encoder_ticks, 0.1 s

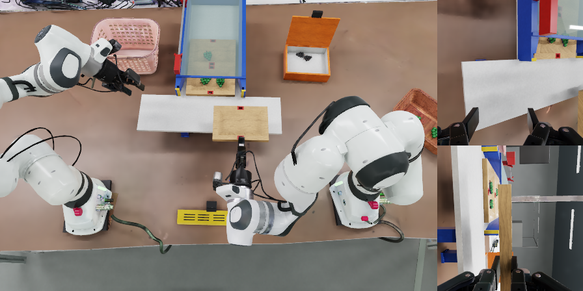R joints 91 25 17 -129 -73 76 67, 132 -79 220, 100 -7 -3, 3 0 100, 16. L joints -47 -37 26 -161 -22 137 -5, 328 300 268, -3 -53 -85, -5 -85 53, 66. Camera -304 -4 1267, 38 1 -93, -2 -100 -1
3087,2332,2246,583,1216,2911,2806,16,1508,1631,2341,218,1802,3611,1996,66

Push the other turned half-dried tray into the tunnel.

3085,2425,2218,683,1172,2902,2788,0,1508,1632,2341,218,1802,3612,1995,65
